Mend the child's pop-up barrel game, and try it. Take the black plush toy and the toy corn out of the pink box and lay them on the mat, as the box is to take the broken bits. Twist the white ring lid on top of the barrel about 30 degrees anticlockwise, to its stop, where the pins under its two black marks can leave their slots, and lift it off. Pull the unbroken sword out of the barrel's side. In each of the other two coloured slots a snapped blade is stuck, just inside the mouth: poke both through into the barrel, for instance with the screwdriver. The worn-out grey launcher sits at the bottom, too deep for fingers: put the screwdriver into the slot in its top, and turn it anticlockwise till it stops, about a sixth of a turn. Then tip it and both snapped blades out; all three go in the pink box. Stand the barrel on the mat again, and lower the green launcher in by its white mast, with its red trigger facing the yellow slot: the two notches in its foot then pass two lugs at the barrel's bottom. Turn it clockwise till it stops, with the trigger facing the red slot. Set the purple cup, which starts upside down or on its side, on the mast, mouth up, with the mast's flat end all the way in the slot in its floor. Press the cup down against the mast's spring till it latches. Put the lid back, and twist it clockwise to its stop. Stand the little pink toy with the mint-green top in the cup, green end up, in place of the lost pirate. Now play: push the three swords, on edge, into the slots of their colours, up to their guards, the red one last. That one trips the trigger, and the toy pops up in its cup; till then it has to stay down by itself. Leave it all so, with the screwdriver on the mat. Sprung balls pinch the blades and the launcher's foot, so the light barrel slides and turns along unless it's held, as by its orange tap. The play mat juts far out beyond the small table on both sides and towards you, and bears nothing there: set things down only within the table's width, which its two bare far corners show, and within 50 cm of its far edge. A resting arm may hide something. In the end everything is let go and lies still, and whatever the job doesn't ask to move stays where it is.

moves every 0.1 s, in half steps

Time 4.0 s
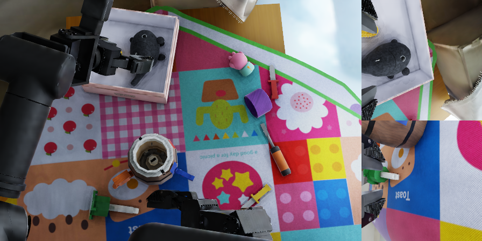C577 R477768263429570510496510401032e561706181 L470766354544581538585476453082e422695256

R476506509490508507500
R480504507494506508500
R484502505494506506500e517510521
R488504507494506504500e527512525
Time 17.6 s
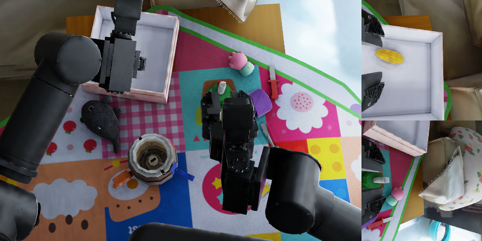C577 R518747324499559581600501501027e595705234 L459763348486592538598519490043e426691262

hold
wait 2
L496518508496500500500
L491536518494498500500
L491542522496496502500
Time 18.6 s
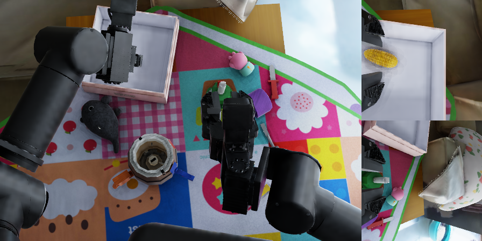C577 R518747324499559581600501501027e595705234 L456773352486593533598518491043e430687267

L500520508
L500514506
L502512506
L502512506
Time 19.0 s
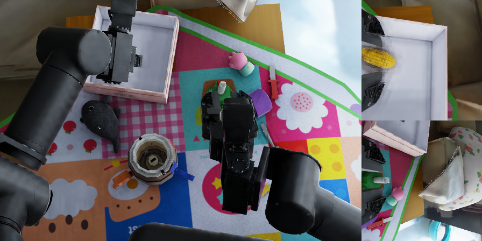C577 R518747324499559581600501501027e595705234 L456777353486593533598518491043e432686268

L502512506e501488510
L500512506e501488510
L496506504
L494502502
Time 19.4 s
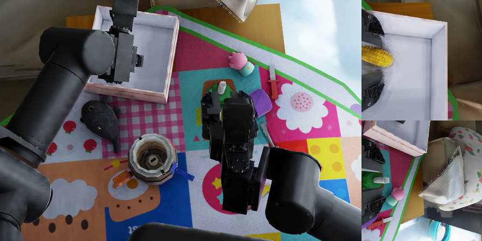C577 R518747324499559581600501501027e595705234 L457778354486593533598518491043e433685270

L498502502500500502460
L498502502500500502460
L496502500500500502468
L496504498500500500476
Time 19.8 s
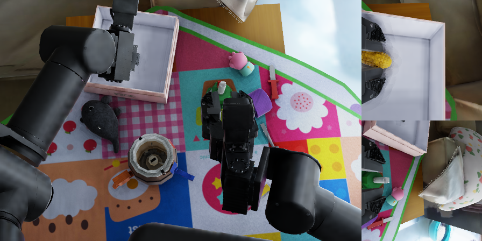C577 R518747324499559581600501501027e595705234 L457778355486593534598518491025e433685270

L498504498500500500476
L498504496500500502476
L498504496
L498504498
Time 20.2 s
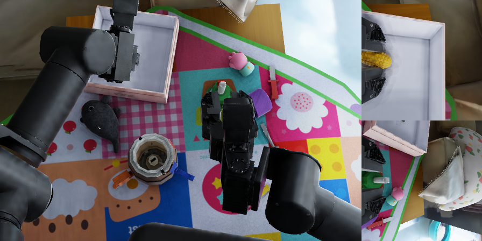C577 R518747324499559581600501501027e595705234 L456778355486593534598518491025e432685270

L498504498
L498504498
L498476496
L498448496
L504422500
L504412502502500496490
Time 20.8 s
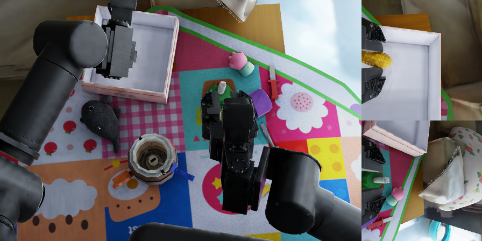C577 R518747324499559581600501501027e595705234 L456770353484593533598520491025e430684269

L496418468501498490490
L487430435501498488490
L484462421501498490490
L488480427500498492490
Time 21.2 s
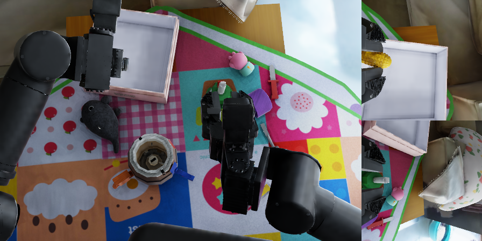C577 R518747324499559581600501501027e595705234 L453756343488594533599515493025e419690261

L490486429498500492490
L488490431500500492490e443512445
L486496429500498494490e439506443
L484500427498500496490
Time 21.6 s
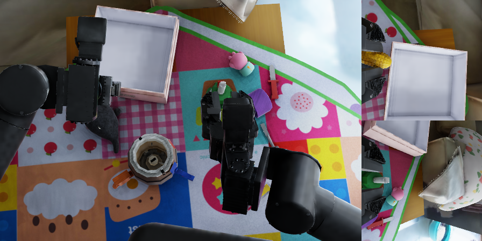C577 R518747324499559581600501501027e595705234 L450754327493594533599510494025e407693248

L488506427498500494490
L486510429
L486512427500498496490e447490437
L488520429500500494490e447484437
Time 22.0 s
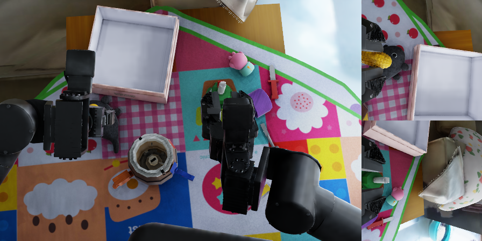C577 R518747324499559581600501501027e595705234 L447756313496594533600506495025e398693235

L484528431500500494490
L486532433
L487542445498498496490
L492550458498498494490
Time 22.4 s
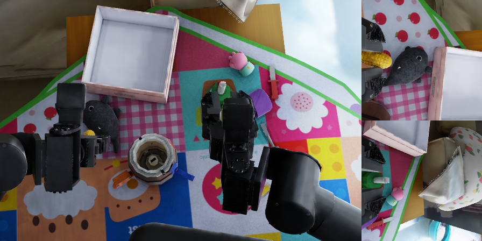C577 R518747324499559581600501501027e595705234 L445764301500595532600502495025e392692224

L494546468
L495530478500500496490
L499526488
L496526496
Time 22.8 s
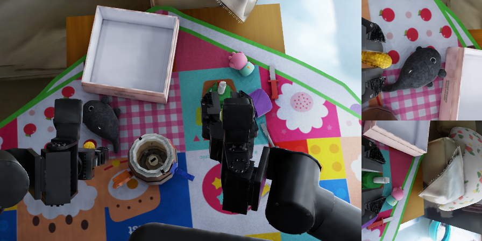C577 R518747324499559581600501501027e595705234 L444771298502595532600500495025e391692219

L500524498
L504520498
L506512498
L504510500
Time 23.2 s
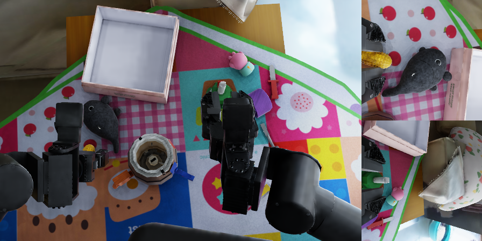C577 R518747324499559581600501501027e595705234 L443775297501595532600500495025e392693218

L506510500
L504512500
L506514500
L504510502
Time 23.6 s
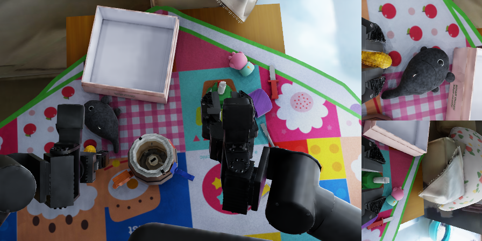C577 R518747324499559581600501501027e595705234 L443778297501595532600500495025e392693218

L506504502500500498519
L504500502500498498519
L504498502500498500516
L504498502500500500507
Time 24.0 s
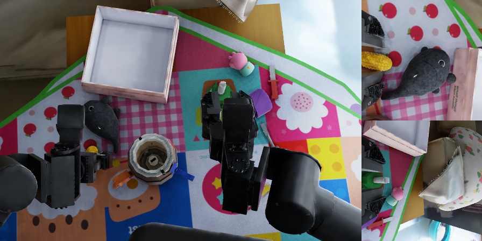C577 R518747324499559581600501501027e595705234 L443778297501595532600500496041e393694218

L506498502
hold
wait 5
R481494475494492502508 L501474490
R464490452488484505508 L499448482
